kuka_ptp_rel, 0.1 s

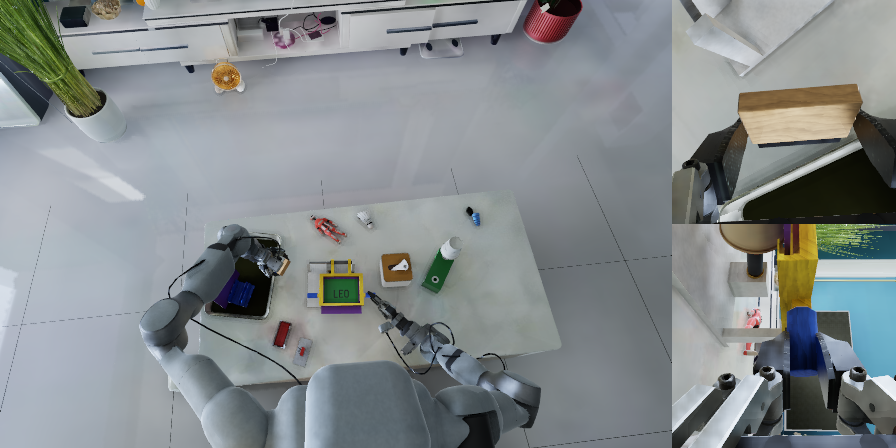R joints -58 48 -31 66 -59 5 53, 402 -112 99, 74 67 1, -1 0 100, 18. L joints -2 -48 60 -62 -1 -23 57, 527 212 114, 0 -37 -93, -80 55 -22, 64. Camera 69 29 1474, 42 -2 -91, -7 -100 -1

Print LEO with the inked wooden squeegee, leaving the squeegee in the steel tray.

R: GRIP(0.0)
L: PTP_REL {A1 -0.52, A2 -0.54, A3 0.97, A4 0.32, A5 3.36, A6 0.15, A7 -1.06}
L: GRIP(22.7)
